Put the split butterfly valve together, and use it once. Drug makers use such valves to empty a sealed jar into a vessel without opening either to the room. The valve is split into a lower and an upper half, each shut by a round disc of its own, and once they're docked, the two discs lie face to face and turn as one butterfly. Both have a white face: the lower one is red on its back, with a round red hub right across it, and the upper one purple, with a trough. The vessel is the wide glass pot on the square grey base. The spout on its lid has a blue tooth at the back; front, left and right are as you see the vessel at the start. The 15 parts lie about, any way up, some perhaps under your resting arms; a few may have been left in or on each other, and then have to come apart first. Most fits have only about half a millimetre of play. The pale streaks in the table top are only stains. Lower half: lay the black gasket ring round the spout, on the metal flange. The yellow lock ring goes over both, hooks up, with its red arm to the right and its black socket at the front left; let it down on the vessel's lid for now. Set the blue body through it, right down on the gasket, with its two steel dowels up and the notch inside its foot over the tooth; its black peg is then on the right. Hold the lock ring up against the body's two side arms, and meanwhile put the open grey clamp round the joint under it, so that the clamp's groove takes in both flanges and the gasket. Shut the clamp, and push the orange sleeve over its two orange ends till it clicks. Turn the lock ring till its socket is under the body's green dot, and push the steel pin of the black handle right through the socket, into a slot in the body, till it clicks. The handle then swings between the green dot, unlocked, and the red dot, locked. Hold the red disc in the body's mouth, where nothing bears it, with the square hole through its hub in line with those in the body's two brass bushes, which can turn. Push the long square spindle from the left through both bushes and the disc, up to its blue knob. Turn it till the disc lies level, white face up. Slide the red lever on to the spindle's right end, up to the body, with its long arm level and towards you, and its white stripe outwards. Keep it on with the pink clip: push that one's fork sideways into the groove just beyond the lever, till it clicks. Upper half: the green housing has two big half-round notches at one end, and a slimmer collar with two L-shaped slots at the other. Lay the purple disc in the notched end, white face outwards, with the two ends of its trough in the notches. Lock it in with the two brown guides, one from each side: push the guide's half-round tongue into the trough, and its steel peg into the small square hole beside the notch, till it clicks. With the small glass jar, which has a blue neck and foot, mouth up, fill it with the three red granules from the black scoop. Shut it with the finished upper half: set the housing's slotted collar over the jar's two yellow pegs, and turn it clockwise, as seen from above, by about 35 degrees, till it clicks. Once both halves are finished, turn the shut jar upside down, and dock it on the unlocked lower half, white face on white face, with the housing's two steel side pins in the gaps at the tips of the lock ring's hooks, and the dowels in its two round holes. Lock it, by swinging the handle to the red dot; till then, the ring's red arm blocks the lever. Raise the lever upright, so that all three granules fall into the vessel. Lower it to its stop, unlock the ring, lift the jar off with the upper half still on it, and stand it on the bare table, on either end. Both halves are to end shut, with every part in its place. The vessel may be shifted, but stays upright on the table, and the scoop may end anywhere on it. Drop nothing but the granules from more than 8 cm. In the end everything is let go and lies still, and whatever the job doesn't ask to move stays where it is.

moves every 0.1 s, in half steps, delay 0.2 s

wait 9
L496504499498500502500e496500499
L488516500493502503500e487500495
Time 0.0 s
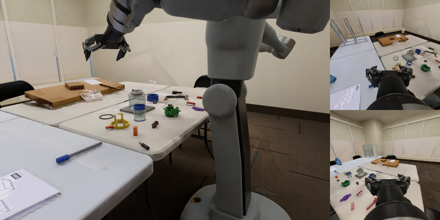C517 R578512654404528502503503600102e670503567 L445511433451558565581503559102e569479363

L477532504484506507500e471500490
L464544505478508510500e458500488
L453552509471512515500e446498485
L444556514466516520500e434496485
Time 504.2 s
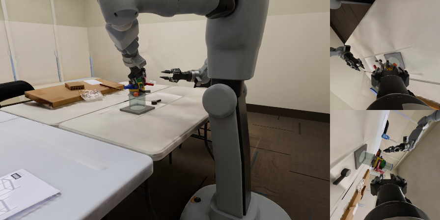C517 R493542576407491465521407470032e619478621 L469552535512575565426550455034e469470397

R498516481491504496500 Le495486503
R493518482489506496500 Le495484503
R494520476487504495500
R494516480489504496500
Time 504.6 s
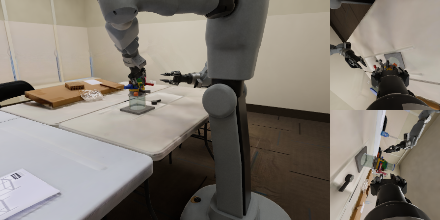C517 R493546573405491471516404477032e618481621 L469552535512575565426550455034e469469398

R493512482491504496500
R493512482490504498500
R496506489494502499500
R496506489494502499500
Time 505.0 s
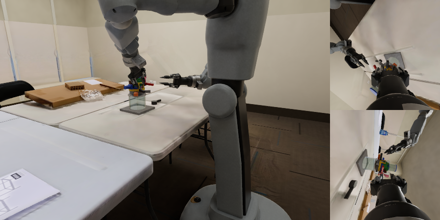C517 R492550570404493474512402484032e615485620 L469552535512575565426550455034e468468398

R493508493494504499500 Le497486504
R494508487494502499500 Le497486504
R494506489494502499500
R494504491
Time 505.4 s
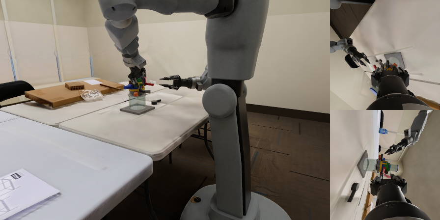C517 R491552568403493477510401488032e614487620 L469552535512575565426550455034e468467398

R496504491496502499500
R495504493494502499500
R496504491
R494502491496500499500
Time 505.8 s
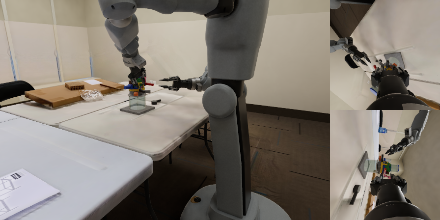C517 R491553567402494479509401490032e613489620 L469552535512575565426550455034e468467398

R495504493496502499500
R495504493496502499500 Le497486504
R496504491494502499500 Le497486504
R493504493
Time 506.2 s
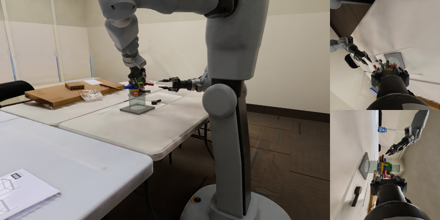C517 R490555565402494480507401493032e612490619 L469552535512575565426550455034e468466398

R496504491496502499500
R495504493e505512495
R495502493496500499500e507512495
R496500497
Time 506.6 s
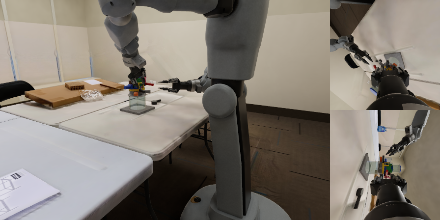C517 R489556564402495482506400495032e611492619 L469552535512575565426550455034e468465399

hold
hold
hold
R490498498 L501506506
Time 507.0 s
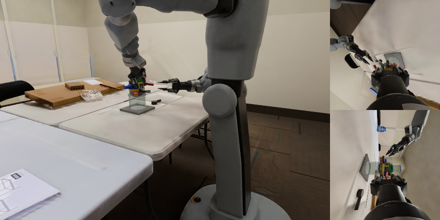C517 R489556563402495482506400497032e612493618 L469552535512575565426550455034e467465399

R482496499498500498500 L502512513
R478494498497500495500 L502518513502500500500
R480488496 L500518508
R483488495498498500500 L503516507
R484492497498498498500 L502512509
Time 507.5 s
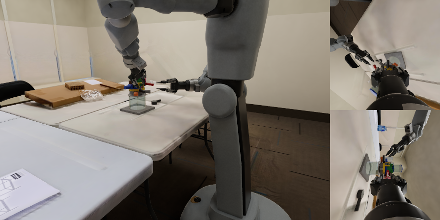C517 R486556563402497482503400498032e611493618 L469554538512575566425550456034e466466401

R484492499 L501514506
R489492496 L500510502
R489494496 L502510502
R488496498 L501510504
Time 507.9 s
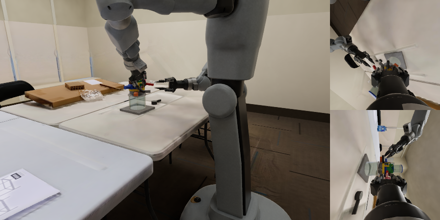C517 R484555563402499481502400498032e610492619 L469556540512574566426550456034e465467403

R488496498 L502512502
R488498498 L500510502
R488498500 L501510504e494494509
R488496500 L501510504e494494511
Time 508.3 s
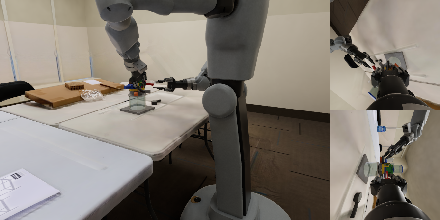C517 R482555562402499481502400499032e609493619 L469557541512574566426550456034e465467404

R488496500 L501508504
R490496500 L500506502
R489498502 L501506504
R489498502e503508496 L501508504
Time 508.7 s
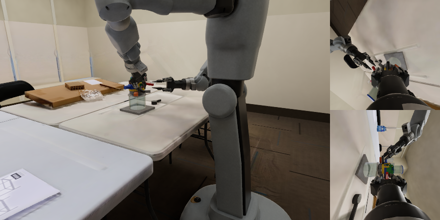C517 R481555562402499481502400499032e608494619 L469558542512575566426550456034e464467406

R488496500e503508496 L501510504
R490498498 L502510502
R494500497 L502508500
R496500499498500500468 L500506498500500500466
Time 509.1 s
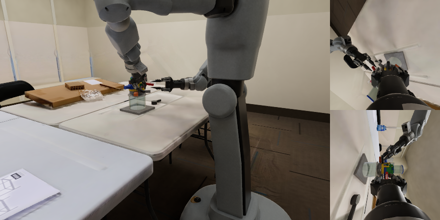C517 R479555562402498481502400499032e607494618 L469559543512575566426550456034e463467407

R498500500498500500468 L500504498500500502466
R498500500500500500479 L500504498500500500477
R498500498500500500489 L502502498500500500487
R498500498500500500489 L500502498500500500487
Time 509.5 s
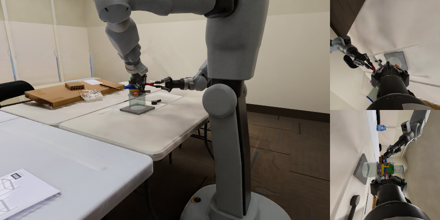C517 R478555562402498481502400499012e607495618 L469560543511574566425550456014e463467408

R498500498500500500489 L501502496500500500487
R500500500 L501502496
L500504498
hold
hold
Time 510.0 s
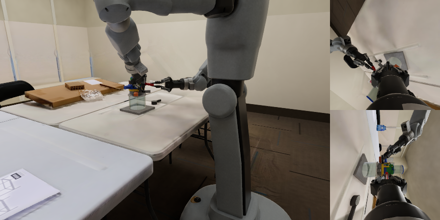C517 R478555562402498481502400499012e607495618 L469560543511574566425550456014e463468408

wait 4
L506502501498492500508
L511500504498484500500
L513500507500484500500
L515500507500486500500
L513500507500486500500
L513500507500486500500
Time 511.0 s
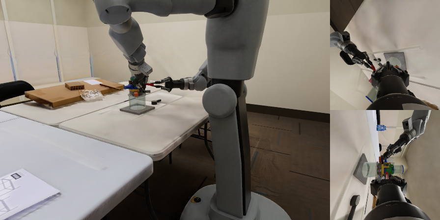C517 R478555562402498481502400499012e607495618 L470560544504575567430550449014e463469408

L511500506500490500500
L511500506500490500500
L511498506500488498500
L511498506500488498500
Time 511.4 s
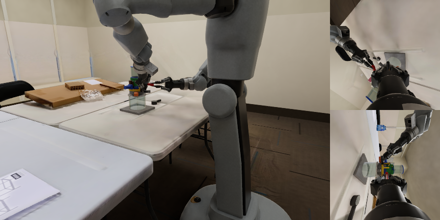C517 R478555562402498481502400499012e607495618 L472560545498575567435550442014e463470409

L511500506500488500500
L509500506500492500500
L509498506500494500500
L507498505500490500500
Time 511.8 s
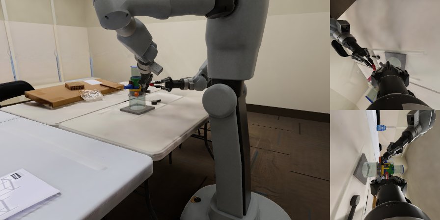C517 R478555562402498481502400499012e607495618 L473560546492574566441550437014e462472412

L509498506500488500500
L509498508500488498500
L507498505500492498500
L506500501
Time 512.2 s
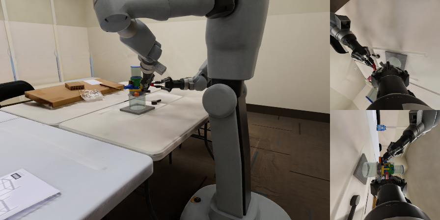C517 R478555562402498481502400499012e607495618 L473560547487574565446550432014e461473414

hold
hold
hold
hold
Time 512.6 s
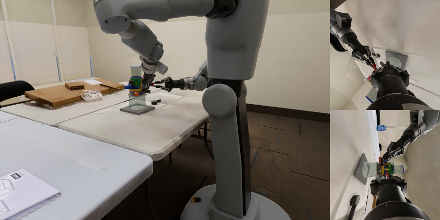C517 R478555562402498481502400499012e608494618 L474560548485574565448550431014e461474415

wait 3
R498494500492500488508
R498486500483500474500
R498480500479500469500
R500476502479500471500
R497478504479500471500
R495478505481500472500
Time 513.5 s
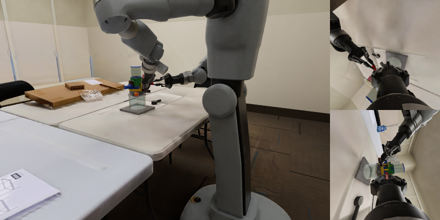C517 R478553561403513481484402512012e611488620 L474560548485574565448550431014e461474415

R495478505481500470500
R493478507481500470500
R492478509481500472500
R490480508481500472500
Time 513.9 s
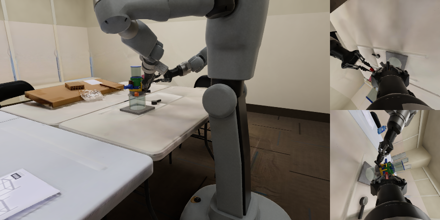C517 R478549562408532477463411526012e614481622 L474560548485574565448550431014e461474415

R490480510483500472500
R488482510483500472500
R488482512481500472500
R485484513481500472500
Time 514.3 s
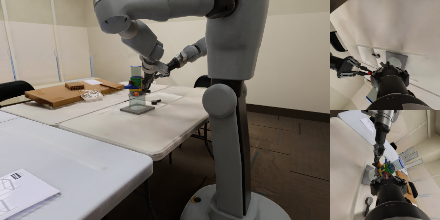C517 R477546562417547471445426538012e614476623 L474560548486574565448550431014e461474415

R483486515481500472500
R483486515481500472500
R481488515483502472500
R481490515483502472500
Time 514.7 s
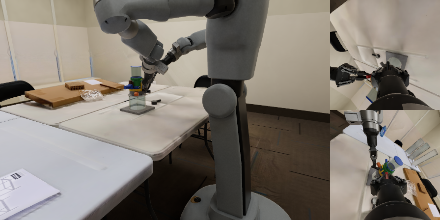C517 R475543564429559462430446548012e609473624 L474560548486574565448550431014e461474415

R480490517481500470500
R480492517481500470500
R480494517483502472500
R480496517484502477500
